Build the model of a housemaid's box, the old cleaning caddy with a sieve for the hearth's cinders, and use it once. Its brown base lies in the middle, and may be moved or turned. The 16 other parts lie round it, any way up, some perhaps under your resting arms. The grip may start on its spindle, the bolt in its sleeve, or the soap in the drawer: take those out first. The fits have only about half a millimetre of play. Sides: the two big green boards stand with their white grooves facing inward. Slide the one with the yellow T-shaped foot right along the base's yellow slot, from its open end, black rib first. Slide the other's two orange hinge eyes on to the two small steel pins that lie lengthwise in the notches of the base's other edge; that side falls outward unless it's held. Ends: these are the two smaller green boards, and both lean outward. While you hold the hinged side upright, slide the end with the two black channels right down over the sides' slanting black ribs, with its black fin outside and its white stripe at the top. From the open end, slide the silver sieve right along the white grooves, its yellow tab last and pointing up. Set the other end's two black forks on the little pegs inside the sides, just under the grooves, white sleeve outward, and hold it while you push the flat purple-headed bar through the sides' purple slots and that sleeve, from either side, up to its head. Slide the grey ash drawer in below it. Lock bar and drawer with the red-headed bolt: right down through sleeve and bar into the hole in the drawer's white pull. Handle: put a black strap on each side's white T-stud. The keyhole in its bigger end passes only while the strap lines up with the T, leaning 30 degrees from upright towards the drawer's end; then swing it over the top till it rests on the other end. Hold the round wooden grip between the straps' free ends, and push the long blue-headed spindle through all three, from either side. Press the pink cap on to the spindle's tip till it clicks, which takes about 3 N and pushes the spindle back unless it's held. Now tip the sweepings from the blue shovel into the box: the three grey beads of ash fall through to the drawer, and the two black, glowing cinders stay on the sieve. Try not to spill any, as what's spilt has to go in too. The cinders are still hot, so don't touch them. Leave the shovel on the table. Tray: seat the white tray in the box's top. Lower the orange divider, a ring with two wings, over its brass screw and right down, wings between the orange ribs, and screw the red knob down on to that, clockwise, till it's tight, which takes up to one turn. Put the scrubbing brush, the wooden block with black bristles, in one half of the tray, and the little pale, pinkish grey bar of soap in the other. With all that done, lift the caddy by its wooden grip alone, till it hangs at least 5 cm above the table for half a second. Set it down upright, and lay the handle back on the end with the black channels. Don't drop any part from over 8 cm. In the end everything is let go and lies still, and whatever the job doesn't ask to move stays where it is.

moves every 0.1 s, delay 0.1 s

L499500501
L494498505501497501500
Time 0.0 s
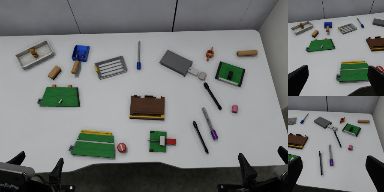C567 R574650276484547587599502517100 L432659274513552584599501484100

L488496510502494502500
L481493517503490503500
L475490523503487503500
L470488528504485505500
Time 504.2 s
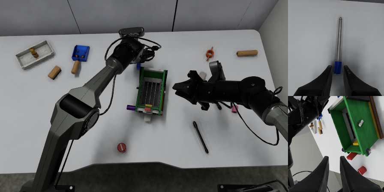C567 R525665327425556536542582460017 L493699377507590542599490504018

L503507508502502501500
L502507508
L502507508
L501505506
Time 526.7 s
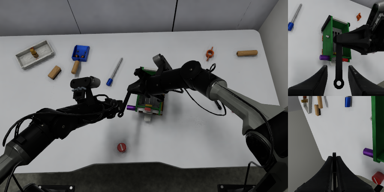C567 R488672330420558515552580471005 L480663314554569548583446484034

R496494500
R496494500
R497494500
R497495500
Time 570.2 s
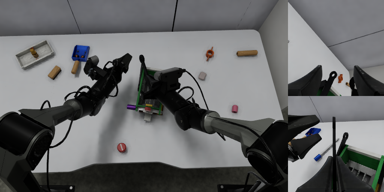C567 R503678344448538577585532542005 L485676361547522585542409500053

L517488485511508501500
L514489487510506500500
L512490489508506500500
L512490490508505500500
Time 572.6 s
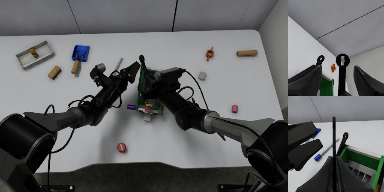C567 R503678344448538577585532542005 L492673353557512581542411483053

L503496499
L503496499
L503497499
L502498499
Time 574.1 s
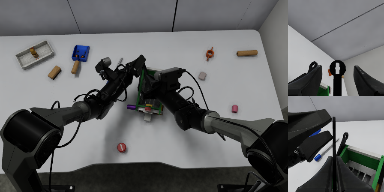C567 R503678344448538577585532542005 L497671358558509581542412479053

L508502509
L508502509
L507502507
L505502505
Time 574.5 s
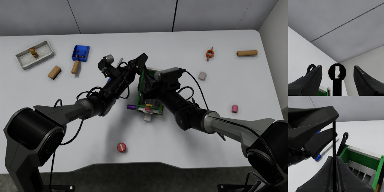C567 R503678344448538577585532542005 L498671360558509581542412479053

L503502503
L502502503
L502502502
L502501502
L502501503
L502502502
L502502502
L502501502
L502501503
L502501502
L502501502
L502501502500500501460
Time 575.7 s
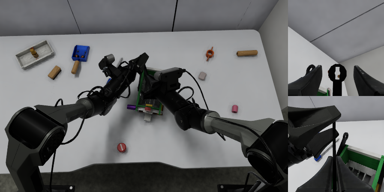C567 R503678344448538577585532542005 L499671361558509581542412479053

L502501502500500501460
L502501503500500501461
L502501502500500501473
L502501502500500501473
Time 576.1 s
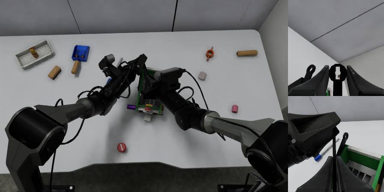C567 R503678344448538577585532542005 L499672361558509581542412479029

L503501502500500501473
L503501502
L502501502
L502501502
L502501502
L503501502
L502501502
L502501502
L502501502
L502501502
L502501502
L502501502
L502501502
L502501501
L501501501
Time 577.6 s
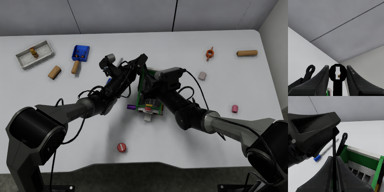C567 R503678344448538577585532542005 L499672361558509581543412479029

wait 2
R499500499500499500514
R499500499500499500514
R499500499500499500510
L498499500
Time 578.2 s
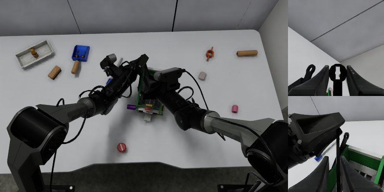C567 R503678344448538576585532543017 L500672361559510580544413478029

L498499500
R502500501 L498499500
R502500501 L498499500
R502500501 L498499500
R506497495 L499499500
R509494490
R511493487
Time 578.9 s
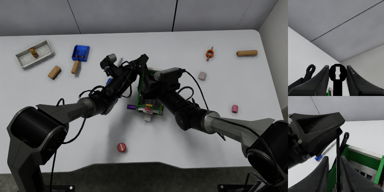C567 R503677343447538576585532543017 L500672361559510580544413479029

R509494490
R508496491
R508497491
R509498491
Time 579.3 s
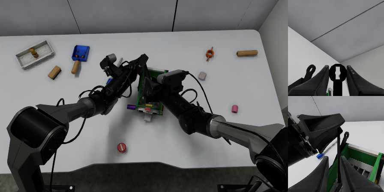C567 R505675340447537576584532544017 L500672361558510581544413479029

R509498491
R510498492
R509497492
R508498494
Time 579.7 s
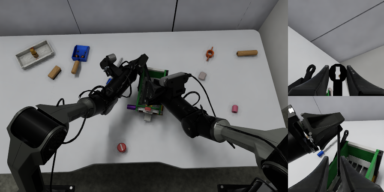C567 R506674338447537576584532544017 L500672361558510581543412479029

R506500496
R505501498
R505501499
R505501499
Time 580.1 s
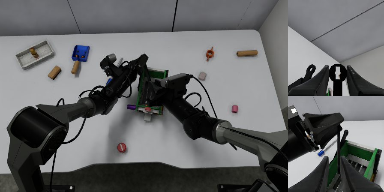C567 R507674337447537576584532544017 L500672361558510581543412479029

R505501499
R505501499
R505501499
R505501499
R504501499
R503501500
R502501500
hold
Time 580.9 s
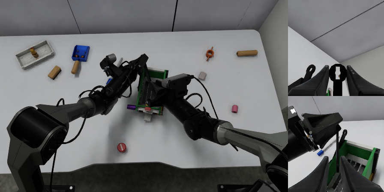C567 R508674336447537576584532543017 L500672361558510581543412479029

hold
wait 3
R504491504506498497521
R506480508512495495521
R507471509518492494511
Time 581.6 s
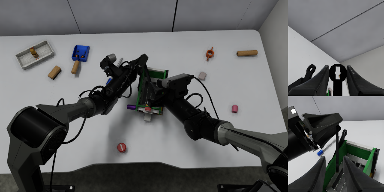C567 R508673336447537576585530544032 L500672361558510581543412479029

R506467508521490493500
R504466505522489493500
R503467503521489493500
R503469500521489492500 L490502508495495501490
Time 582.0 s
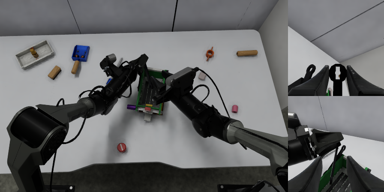C567 R511664339441526577581513557038 L500672361558510581543412479029

R503470498521489492500 L481504515490490502490
R503472495521489492500 L476506517484487503490
R502472494520489492500 L475507517482486503490
R501474491520489492500 L478506513481487502490
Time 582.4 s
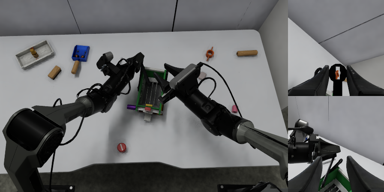C567 R512655339434515574574493567038 L495674364550520584546411494029

R501476489519488491500 L481506508480489500490
R501479487519488491500 L486505502479491499490
R501481485519488490500 L490504498479493497490
R501483483518488490500 L496501492478496496490
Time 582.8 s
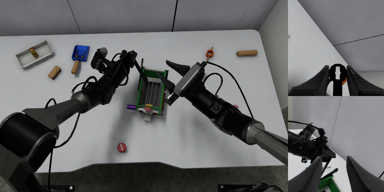C567 R513648336427508568564472572038 L489676365540539583544413519029

R501485482518487490500 L500500488478498494490
R500488480517487489500 L506496484479501492490
R500491479516487489500 L510493481479503491490
R501494477516487488500 L515489478480505490490
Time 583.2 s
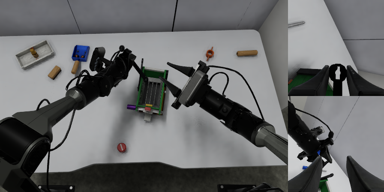C567 R514643330419505559550451572038 L490676361541554573537417541029

R502496477515487488500 L518485476481507489490
R502499475515486488500 L521481473483509488490
R502502474514486487500 L523477472484511487490
R501502481509490491500 L523474472486512487490
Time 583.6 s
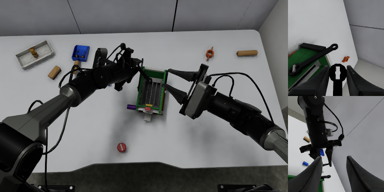C567 R515642324413507549532434568038 L495672353552562559529423556029

R500502489504494496500 L521474474488511488490
R499501496 L518476478491510490490
L514479482493509492490
L511482486495507493490
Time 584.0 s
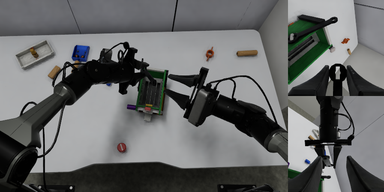C567 R516642320411510544524428565038 L502665345565561545525427563029

L508484489497506494490
L507486491498506495490
L506487493498505496490
L506488494498505496490
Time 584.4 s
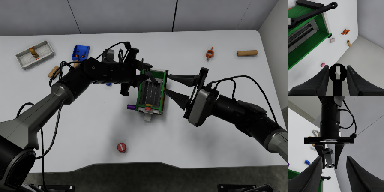C567 R516642320410509543524428565038 L504661341570559539524428565029

L505488494498505497490
L505488494499504497490
L505489494499504497490
L504491496499503497490
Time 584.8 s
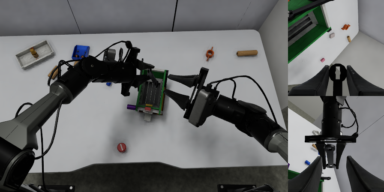C567 R515642320410509543524428565038 L505659339573558536524429566029

L503493497499503498490
L502494498500503499490
L502495499
L501495499
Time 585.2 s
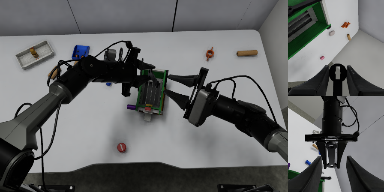C567 R515642320410509543524428565038 L506658339574557535523429567029

L501495499
L501495500
L501495500
L501495499
L501496499
L501496499
L501496499
L501496499
L501496499
L501496499
L501496500
L500498500
hold
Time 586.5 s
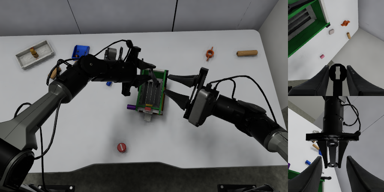C567 R515642320410509543524428565038 L506657338575557534524429566029

hold
hold
R492504506
R486507512
R484507514
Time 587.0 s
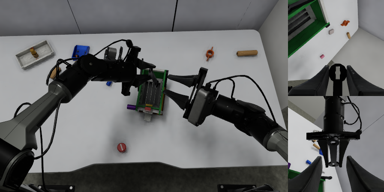C567 R515644321410510542523429566038 L506657338575557534524429566029

R485504514
R487503513501501501500
R489502511
R490501509
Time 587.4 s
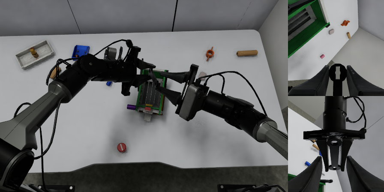C567 R510646325410509542524429566038 L506657338575557533524429566029

R492500507
R492499506
R491499506
R491498505
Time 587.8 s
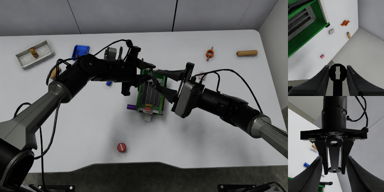C567 R508647327410509542524429567038 L506657338575557533524429566029

R492498505
R495498503
R497499502
R498498502
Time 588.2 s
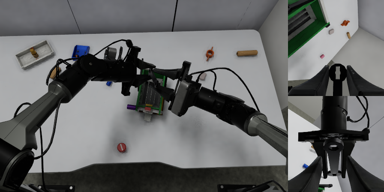C567 R506647328410509542524429566038 L506657338575557533524429566029

R498498502
R498498501
R498499501
R498499501
R498499501
R498498501
R499498501
R499498501
R499498501
R499498501
R499498501501500500462
R499498501501500500462
R499499500501500500477
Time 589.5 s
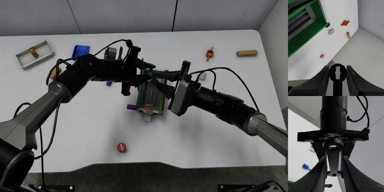C567 R506647328410509542524429566019 L506657339575557534524429566029

R499498500501500500487
R499499500500500500487
R499499500500500500487
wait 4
L500500500500500500514
L500500500500500500514
L500500500500500500512
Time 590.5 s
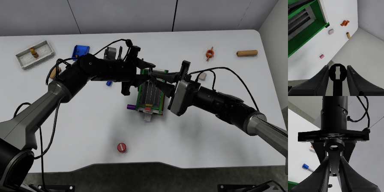C567 R505647328410509542524429566014 L506656339575557534524429566035

hold
hold
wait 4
L492495497
L485490493
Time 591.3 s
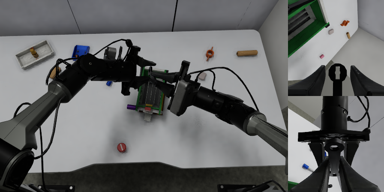C567 R505647328410509542524429566014 L506656339575557534524429566041

L479486491
L476487489
L482494491
L489500494
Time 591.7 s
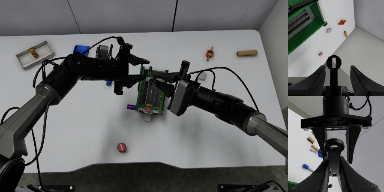C567 R505647328410509542524429566014 L501650337576555534523428565041

L495504497
L496506498
L497506498
L497505498
L497505499
L497505499
L497505499
L497505499
L497505499
L497504499
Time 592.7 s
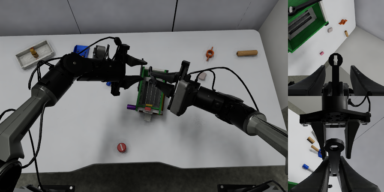C567 R505647328410509542524429566014 L499650336576555534524428565041

L498503499
hold
hold
hold
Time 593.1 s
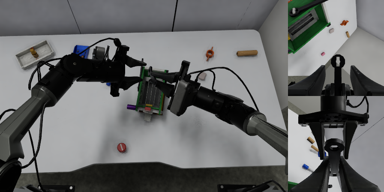C567 R505647328410509542524429566014 L499651335576556533524429566041

hold
R508513503496501497490
R516526506492501493490
R520536506488501491490
R523544505485501489490
R525547504484502488490
R526546503484502488490
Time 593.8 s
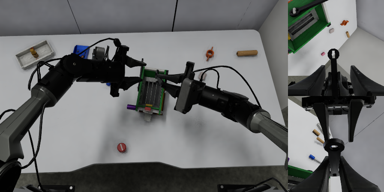C567 R511655330411520542519434573014 L499651335576556533524429566041

R527546501484503488490
R528547500485503489490
R527546500485503490490
R519534499489502492490
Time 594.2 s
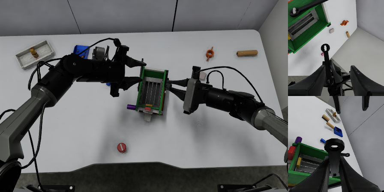C567 R519666331415534540515443581014 L499651335576556533524429566041

R510531499493502495490
R504530499496501496490
R502531499497501497490
R502527500498501498490
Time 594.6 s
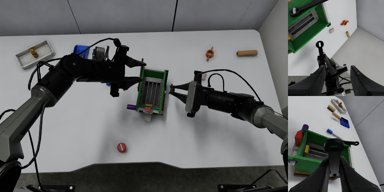C567 R522675330417541538513449585014 L499651335576556533524429566041

R501522500
R500518499
R500513498
R497509498
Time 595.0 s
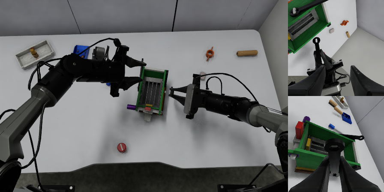C567 R522681331418542539514449585014 L499651335576556533524429566041

R494507498
R492506499
R490506499
R494505500
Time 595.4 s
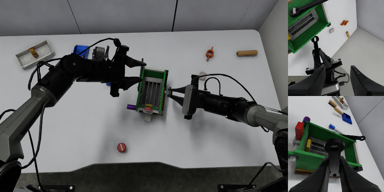C567 R521681331418541539514449585014 L499651335576556533524429566041

R497505501
R500505501
R500506500
R500505500
R500505500
R500506500
R500505500
R500505500
R500506500
R500506500
R500505500
R500505500
R500505500
R500505500
R500505500
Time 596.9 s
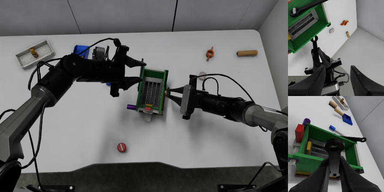C567 R520681331417541538514449585014 L499651335576556533524429566041

R500505500
R500503500
hold
hold
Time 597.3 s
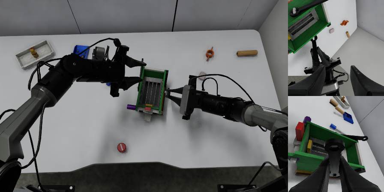C567 R520683331418543538514450585014 L499651335576556533524429566041

hold
R497500500
R495500501499501499490
R496500501
hold
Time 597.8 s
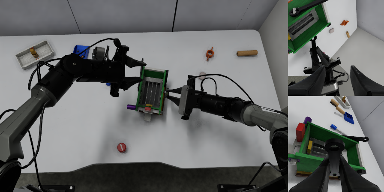C567 R519683331418543538513449585014 L499651335576556533524429566041

hold
hold
hold
hold
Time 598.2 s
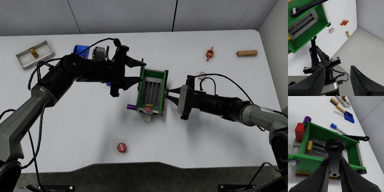C567 R519683331419544538513450586014 L499651335576556533524429566041

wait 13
R501499500501499500490
hold
hold
hold
hold
hold
hold
hold
